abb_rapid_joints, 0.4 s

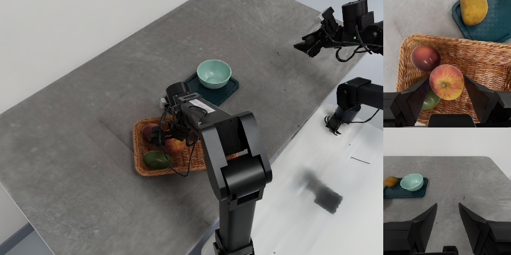R joints -24 29 31 -37 -21 -12, 228 -347 174, 81 -2 -59, -3 -100 0, 48. L joints -29 97 61 -33 -8 4, 338 152 57, 36 -2 -93, -49 -85 -17, 73. Camera -29 486 814, 38 -44 -81, -75 -66 0
T_ROB_R: MoveAbsJ [-24.2,28.6,30.7,-37.1,-20.7,-12.2], vmax, fine, tool0;
T_ROB_R: g_MoveTo 48.0;
T_ROB_L: MoveAbsJ [-29.2,97.2,61.1,-32.6,-8.4,3.9], vmax, fine, tool0;
T_ROB_L: g_MoveTo 72.7;

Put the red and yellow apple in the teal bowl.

T_ROB_R: MoveAbsJ [-24.2,28.2,30.8,-36.8,-20.3,-11.9], vmax, fine, tool0;
T_ROB_R: g_MoveTo 48.2;
T_ROB_L: MoveAbsJ [-29.1,97.2,61.1,-32.6,-8.3,4.1], vmax, fine, tool0;
T_ROB_L: g_MoveTo 32.3;
